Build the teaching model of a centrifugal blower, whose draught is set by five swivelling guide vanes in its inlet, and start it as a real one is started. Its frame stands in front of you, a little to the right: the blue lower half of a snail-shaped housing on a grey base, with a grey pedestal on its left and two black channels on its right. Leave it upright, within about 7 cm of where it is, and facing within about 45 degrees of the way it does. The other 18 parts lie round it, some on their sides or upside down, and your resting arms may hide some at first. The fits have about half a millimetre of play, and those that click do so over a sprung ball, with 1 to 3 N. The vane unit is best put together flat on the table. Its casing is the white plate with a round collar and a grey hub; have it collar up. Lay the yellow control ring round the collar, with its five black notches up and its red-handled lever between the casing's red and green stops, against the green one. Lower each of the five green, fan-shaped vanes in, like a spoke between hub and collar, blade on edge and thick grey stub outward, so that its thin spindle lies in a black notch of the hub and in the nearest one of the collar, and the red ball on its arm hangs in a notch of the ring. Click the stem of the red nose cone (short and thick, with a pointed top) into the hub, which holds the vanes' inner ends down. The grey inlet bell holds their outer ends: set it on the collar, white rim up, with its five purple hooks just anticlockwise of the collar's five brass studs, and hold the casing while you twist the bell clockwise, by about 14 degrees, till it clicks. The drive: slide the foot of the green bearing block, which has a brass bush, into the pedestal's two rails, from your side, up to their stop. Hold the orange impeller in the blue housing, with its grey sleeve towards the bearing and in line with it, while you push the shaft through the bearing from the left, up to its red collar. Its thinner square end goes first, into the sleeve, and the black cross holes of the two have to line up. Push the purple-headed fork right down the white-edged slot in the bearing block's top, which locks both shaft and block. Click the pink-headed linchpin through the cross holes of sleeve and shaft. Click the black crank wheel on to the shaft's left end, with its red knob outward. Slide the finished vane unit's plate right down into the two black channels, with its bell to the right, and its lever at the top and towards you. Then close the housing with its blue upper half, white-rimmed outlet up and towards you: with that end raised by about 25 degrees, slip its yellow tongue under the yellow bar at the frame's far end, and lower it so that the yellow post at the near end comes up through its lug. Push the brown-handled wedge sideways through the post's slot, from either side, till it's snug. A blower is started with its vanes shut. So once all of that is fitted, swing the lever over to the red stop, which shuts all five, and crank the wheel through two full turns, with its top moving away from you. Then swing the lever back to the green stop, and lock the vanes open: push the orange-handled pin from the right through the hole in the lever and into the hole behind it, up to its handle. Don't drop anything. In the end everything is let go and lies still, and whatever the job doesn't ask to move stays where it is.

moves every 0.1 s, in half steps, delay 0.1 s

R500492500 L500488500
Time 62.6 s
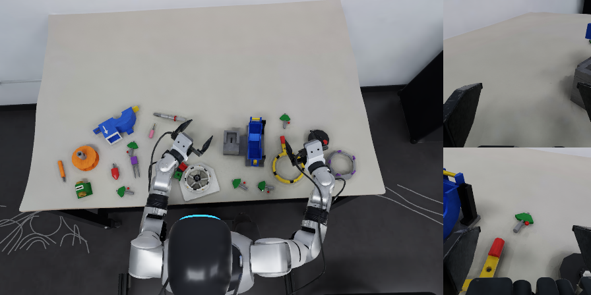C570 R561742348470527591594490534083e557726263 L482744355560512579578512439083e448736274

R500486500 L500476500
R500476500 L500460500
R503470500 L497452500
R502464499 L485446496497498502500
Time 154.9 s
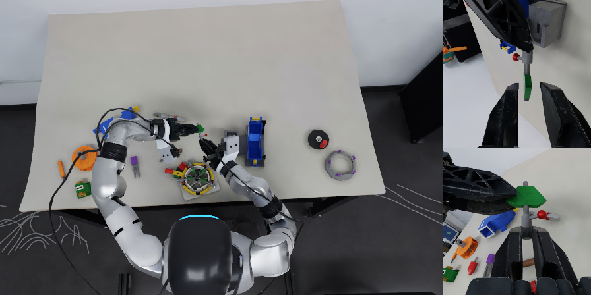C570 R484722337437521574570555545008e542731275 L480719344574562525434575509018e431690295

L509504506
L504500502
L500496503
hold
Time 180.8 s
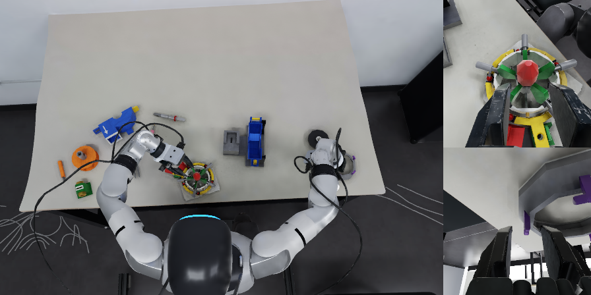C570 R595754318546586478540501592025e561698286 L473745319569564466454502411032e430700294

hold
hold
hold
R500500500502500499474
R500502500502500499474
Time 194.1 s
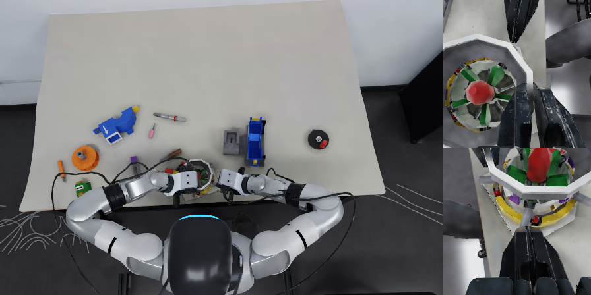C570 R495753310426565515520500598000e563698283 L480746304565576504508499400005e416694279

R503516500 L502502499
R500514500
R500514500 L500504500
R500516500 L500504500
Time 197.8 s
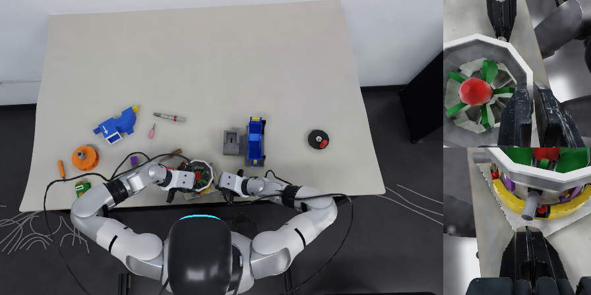C570 R494760310424563513516500599000e561704284 L477749305565575488482500402005e417697281

R502504503
R502504503
R504504502
R504504502
R502504503
R502504503
R504504502 L499500498500500500514
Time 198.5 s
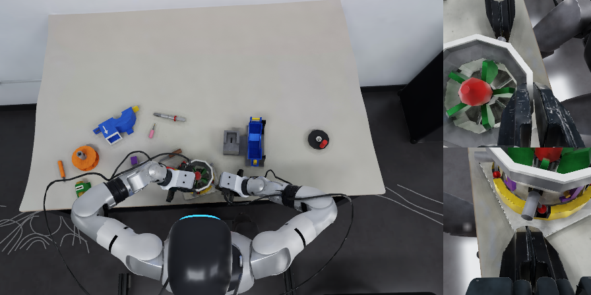C570 R494760310424564512516500599000e561704284 L477749305564576488481501402005e417697282

R503504500 L497500500500500500509
R504504502 L498498501500500500506
R504504502 L502498506
R503504500 L501498504
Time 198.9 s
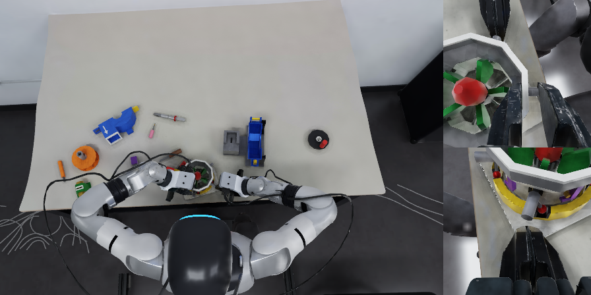C570 R494760310424564512516500599000e561703284 L477749304564576486480499402014e417697281

R504504502 L501498504
R503492500 L494488505
R504482502 L486480505
R504466502 L473466507500498503500
R495450504 L467456509499500506500
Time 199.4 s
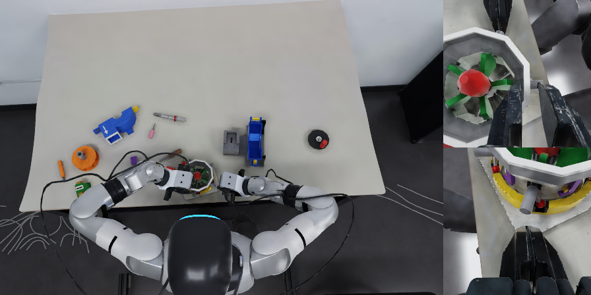C570 R497760310427568512517500599000e562701284 L474748305562577487481499402014e416694280

R496428505501500504500 L449454512497496520500
R497414507504502505500 L434458511493494532500
R522408514503512500500 L408472512489488550500
R535404514503516498500 L392484511489486560500
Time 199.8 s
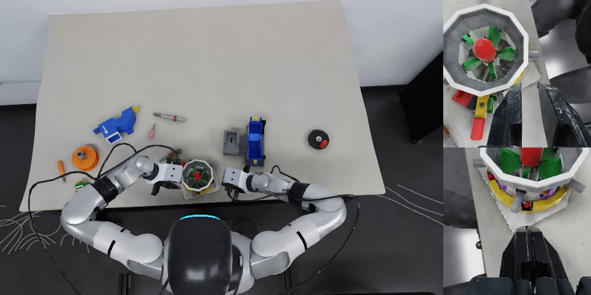C570 R503747312432571518524498597000e565691279 L460739307545588486486492401014e415688278

R550406521503522493500 L378500512488482565500
R560410525503526493500 L369504511491480566500
R567418528501528494500 L367506510492482565500
R571424530501528494500 L367506510497482564500
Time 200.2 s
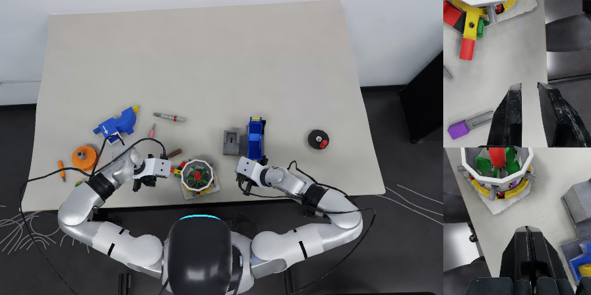C570 R515735316441576529539496592000e568682272 L441740308514598483499483401014e416685278

R576426534501530494500 L365506511499482563500
R583430536501532494500 L367504510500482564500
R586434537500536497500 L364502510502482565500
R589436537502536499500 L365500508502482565500
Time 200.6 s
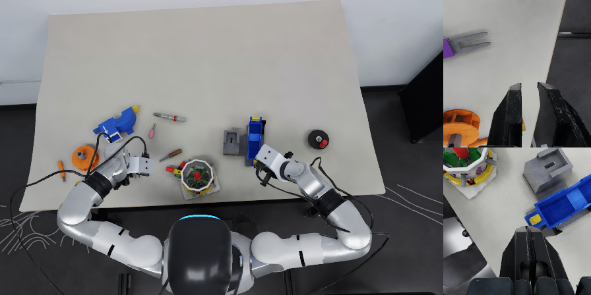C570 R533724321455580539559495580000e569676263 L416741309475595482517486403014e416684278

R593442539502540503500 L369504506504482564500
R598446543504542505500 L370508505507482564500
R592458545506540505500 L392516501506486553500
R584468545507538507500 L414520501506490543500e511514522
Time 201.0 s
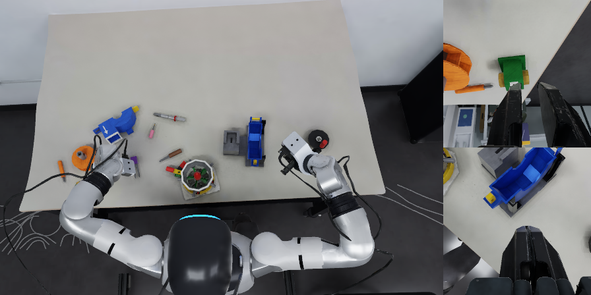C570 R550719326465581547578497562000e569675261 L397744309447582480530496405014e417686280

R566480544509532509500 L441522501504494526500e510510517
R554490540509526509500 L458524493502494516500
R535496534507518507500 L472520496501496509500
R519498533509512506500 L484514499
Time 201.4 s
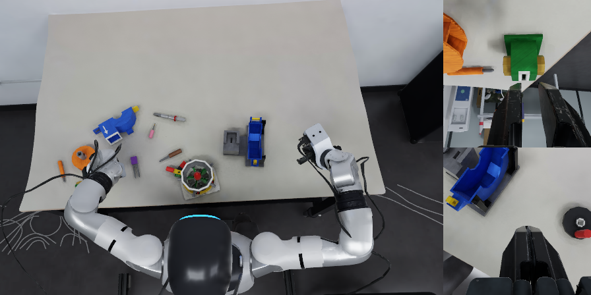C570 R560720330471580552587500549000e569676263 L390748308440577479532500405014e417689282

R503492525509504506500 L492506503
R497488520511500505500 L495502504
R495482516510498503500 L498500504
R493482515510498503500 L498498504
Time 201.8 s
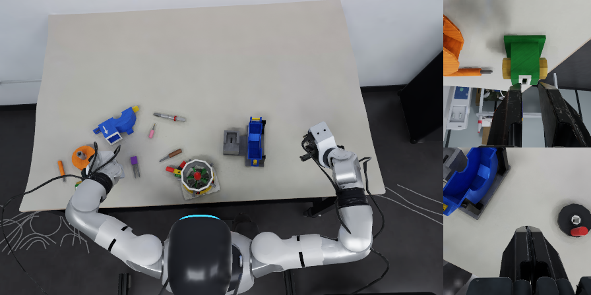C570 R561721331471580552588501547000e569676264 L390749308440577479533500406014e418689282

R493482515508498501500 L498498504
R491482514510496503500 L498498504
R494484512508498501500
R494488509506498501500
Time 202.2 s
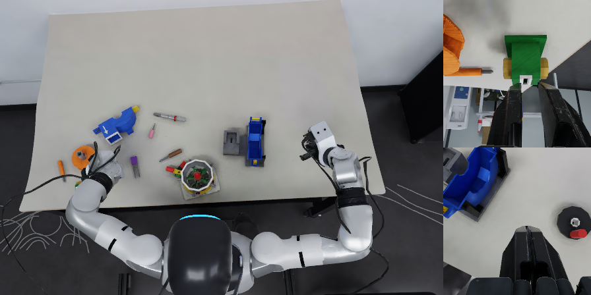C570 R560719332470578554588500548000e569676264 L390749308440577479533500406014e418690282

R498494504
R500496503
hold
hold
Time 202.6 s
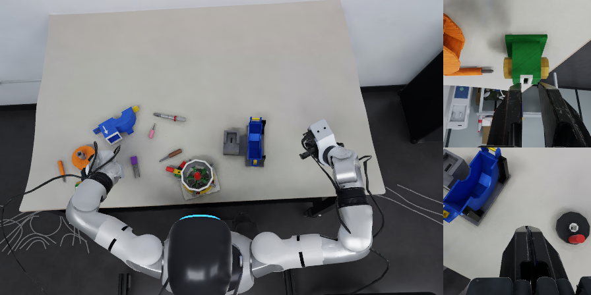C570 R560719333470578555588500548000e569676264 L389749309439577479533500405014e418690282

hold
hold
L500500500500500500540
L500500500500500500540
L500500500500500500540
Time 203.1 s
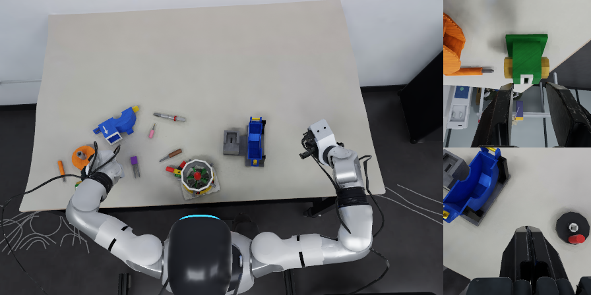C570 R560719333470578555588500548000e569676264 L389749309439577479533500405047e418689282

L500500500500500500521
L500500500500500500508
hold
hold
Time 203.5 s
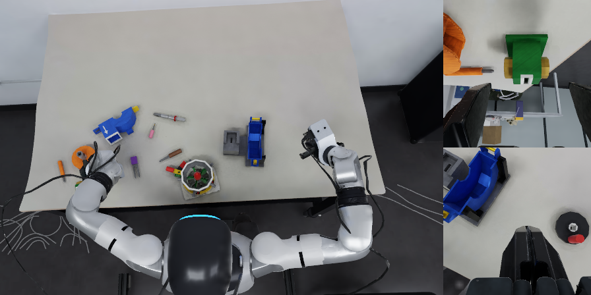C570 R560719333470578555588500548000e569676264 L389749309439577479533500405067e418690282

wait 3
L490512497
L481522494
L477528492
L481526494
L486522495
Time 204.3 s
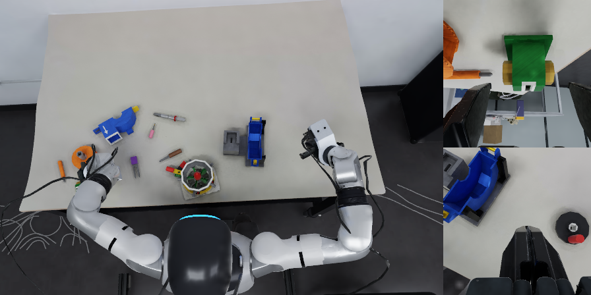C570 R560719333470578555588500548000e569676264 L385753308439576480532500405067e418692282

L492514496
L495512496
L492512496
L491516494
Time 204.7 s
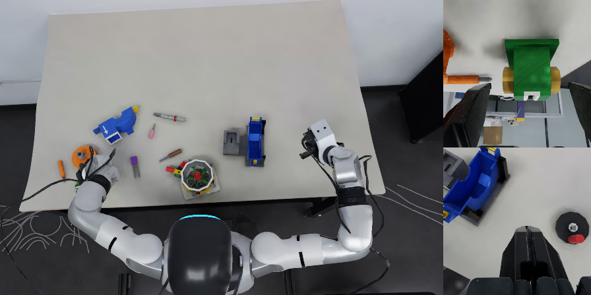C570 R560719333470578555588500548000e569676264 L384755307439576480532501405067e418693282

L491514494
L491514494
L494510495
L498508497
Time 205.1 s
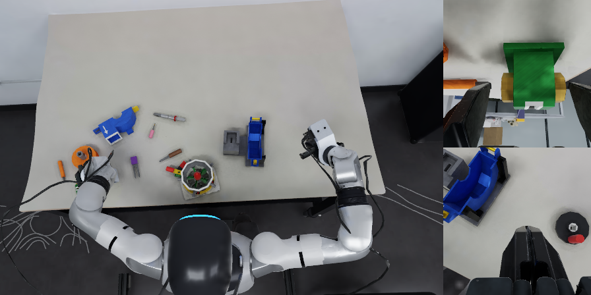C570 R560719333470578555588500548000e569676264 L382756307439576480532501405067e418694282

L500504497
L499502496
L501502494
L501502494
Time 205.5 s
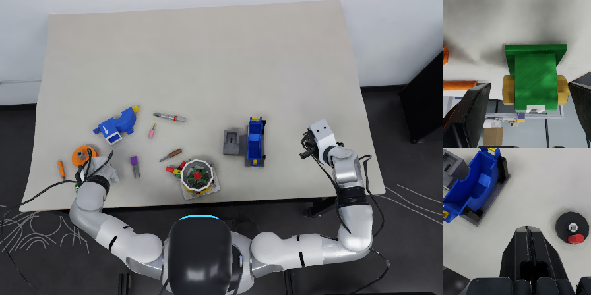C570 R560719333470578555588500548000e569676264 L383757307439577480532501405067e418695282

L501502494
L499502496
hold
hold
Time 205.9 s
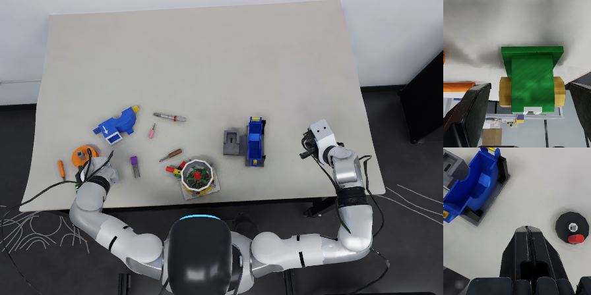C570 R560719333470578555588500548000e569676264 L383757306439577480532500405067e418695282

hold
hold
L498500501500500500466
L500500500500500500466
L500500500500500500479
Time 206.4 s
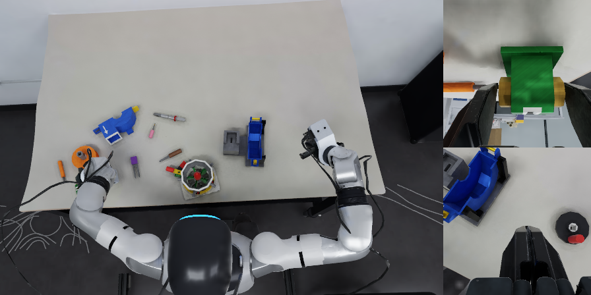C570 R560719333470578555588500548000e569676264 L383757307439577480533500405046e418695282

L500500500500500500489
L500500500500500500489
L500500500500500500489
R494500502502496499500 L500486500
R487500507503492498500 L500474500
R478500511505488496500 L511458505500508500490
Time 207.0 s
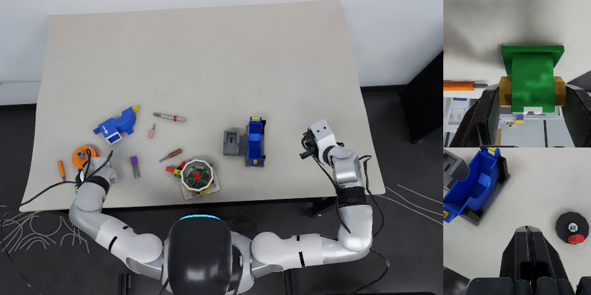C570 R559719333469578555587499550000e569677264 L383755307440578480532501405046e417692281

R472498513508484497500 L522452506500514503490
R471498514509482496500 L558452515500528503490
R469496515509480496500 L589460524500542503490
R467498516508480494500 L615468530500554503490
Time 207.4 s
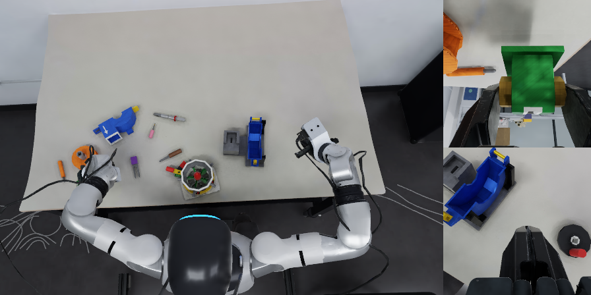C570 R555718336466576556581494558000e569677266 L394747310437578491515501401046e417687280

R469498515508480494500 L624472531500558503490
R467498516508480494500 L629474532500562503490
R467496516510480493500 L632476535501564502490
R467496516510480493500 L631478534501562502490
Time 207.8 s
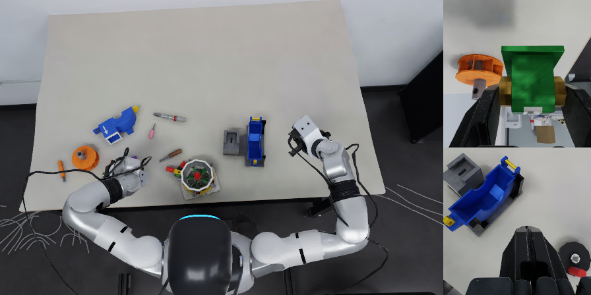C570 R549719339462575555574489566000e568678269 L416742315438577513479500402046e421684285

R466494515511480495500 L633478534501560502490
R465494516509480496500 L633480534501560502490e569476558
R467494516509480496500 L631480534503560500490e578472553
R466494517508480494500 L630486529500560500490
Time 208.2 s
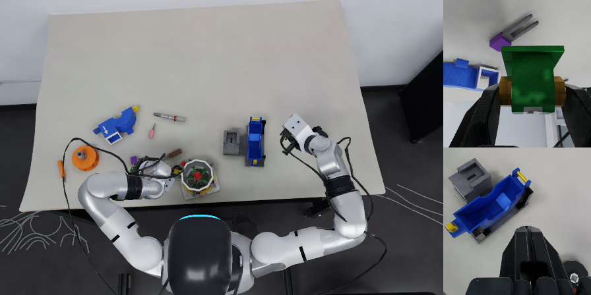C570 R544719341458574553566485574000e568679272 L437739322445576534448501415046e430682293

R468494518510480493500 L626490525498558501490
R467492516511480495500 L634488529500560500490
R470492517511482495500 L638486534502560499490
R470492517511482495500 L637486536502560499490e574482513
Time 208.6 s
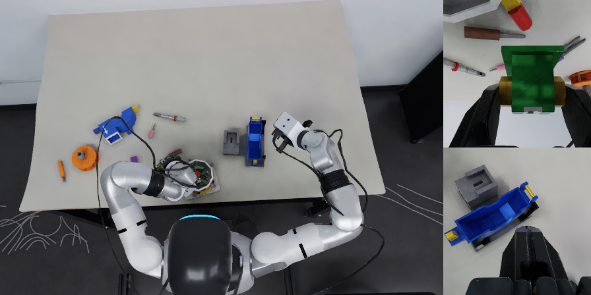C570 R538718344454573551555478580000e566680276 L462738327462577552419499442046e445679299

R470494517511480495500 L637488536502560499490e571482510
R468492518511480495500 L638490534502560499490
R468492518511480495500 L638496534500560500490
R467492516508480494500 L641494534502560499490
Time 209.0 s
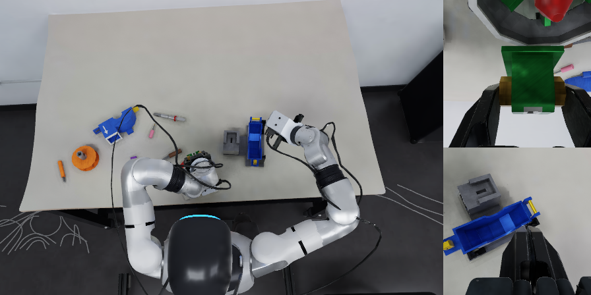C570 R533718347451572550546473584000e565681279 L482738332480577561404498471046e455678301

R469494515508480494500 L639496535502560499490
R471494514509482496500 L611504531503548498490
R475494513509484496500 L584508528503536498490
R479494512508488497500 L546514523503520498490
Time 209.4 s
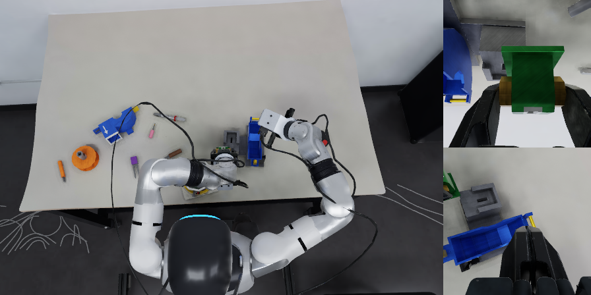C570 R528718349448571547536468588000e563682282 L502740336499578563400499500046e464681301

R481494508506488495500 L530518518502512499490
R487494507505492496500 L512514516504506499490
R489494505503492498500 L509510513
R492496503 L504502509
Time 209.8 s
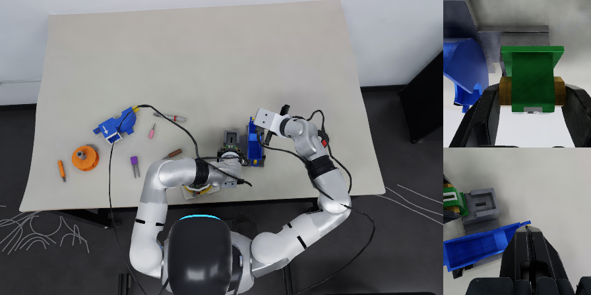C570 R526717350447571546531465589000e562682284 L505744339503578563400500505046e466684301

R496496501 L506496505
R496496501 L506492505
R496496501 L508492504
R497496500 L507492503
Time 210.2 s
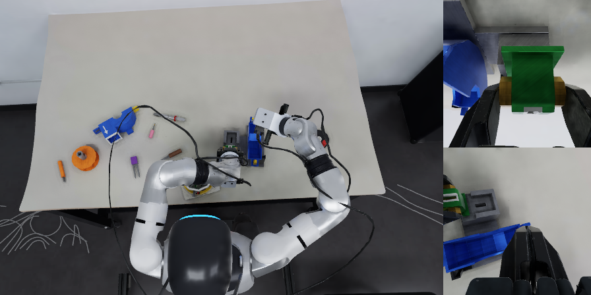C570 R526717351447571546530465589000e562682285 L505745339503578563400500505046e466685301

R497496500 L507494503
L505494504
L504494502
L502494503
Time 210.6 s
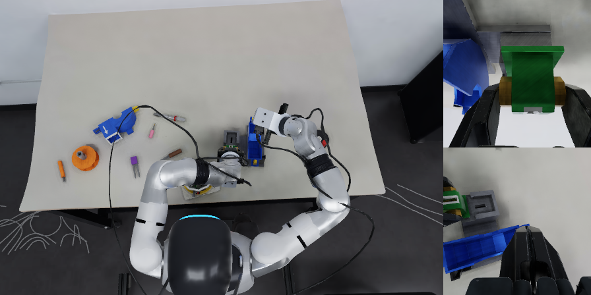C570 R525717351446571546530465589000e562682285 L505744339503577564400500506046e467684301

L501496502
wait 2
L501502502
L501504502
L502506503
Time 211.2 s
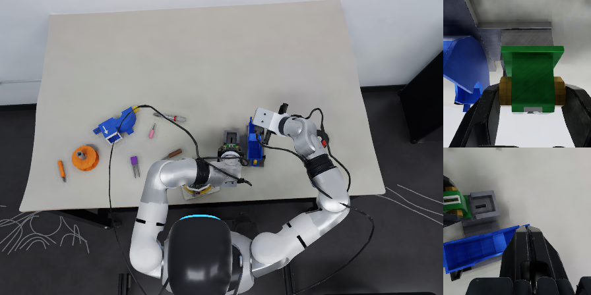C570 R525717351446571546530465589000e562682285 L505744340504576564400500506046e467684301

L500508503
L500510503
L498510504
L499510508
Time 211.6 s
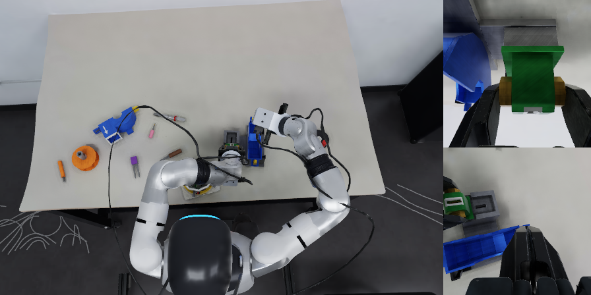C570 R525717351446571546530465589000e562682285 L506744340504576564400501506046e467685301

L497508512
L495506511
L495504514
L494502519
